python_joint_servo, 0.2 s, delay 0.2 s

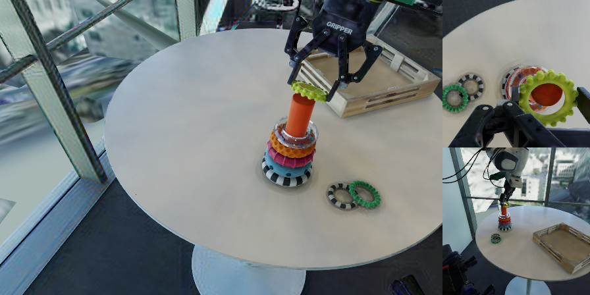R joints 6 17 2 -112 29 122 53, 577 166 208, -10 41 -90, 89 45 10, 66. Camera 285 501 500, 61 -34 -72, -49 -87 0
arm.servo_j([0.098, 0.292, 0.033, -1.953, 0.514, 2.134, 0.933])
arm.gripper.move(0.066)

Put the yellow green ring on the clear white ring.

arm.servo_j([0.114, 0.287, 0.049, -1.969, 0.504, 2.161, 0.962])
arm.gripper.move(0.026)
